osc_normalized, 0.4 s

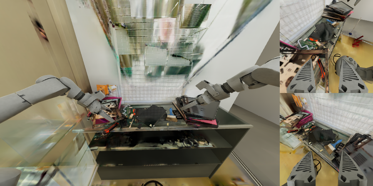R 553 -318 231, 50 40 -77, 61 -79 -1, 119. L 526 254 169, 26 -51 -82, -89 -46 0, 119. Base. Camera 52 26 572, 91 1 -41, 0 -100 -2

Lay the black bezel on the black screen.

[0.000, 0.000, 0.000, 0.000, 0.000, 0.000, -0.98, 0.002, -0.009, -0.074, 0.006, 0.001, 0.002, 0.00, 0.000, 0.000, 0.000]
